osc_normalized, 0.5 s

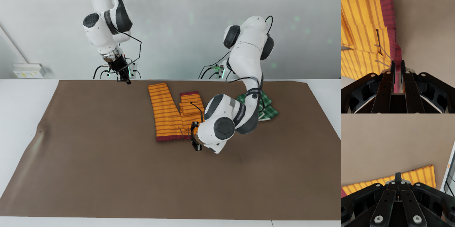R 335 -258 161, 0 25 -97, -100 7 2, 0. L 602 62 61, -40 -19 -90, 90 10 -42, 11. Camera 1052 -40 879, -59 0 -81, -1 100 1

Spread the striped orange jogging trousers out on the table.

[-0.002, 0.001, 0.002, 0.000, 0.014, 0.000, 0.08, 0.002, 0.000, -0.006, 0.009, -0.006, 0.006, 0.09]
